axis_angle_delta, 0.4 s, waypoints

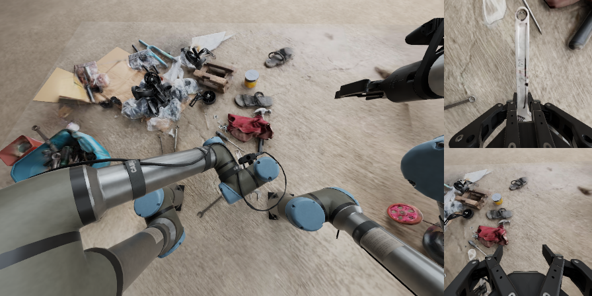R 370 -369 432, 49 0 -87, 0 -100 0, 87. L 131 -120 66, 0 1 -100, 41 -91 -1, 26. Camera 74 -1 760, 30 5 -95, 7 -100 -3

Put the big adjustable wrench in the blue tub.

left position: 4.6 9.1 9.5; rotation: -0.08 -0.13 0.99 3.5; gripper: 0.0
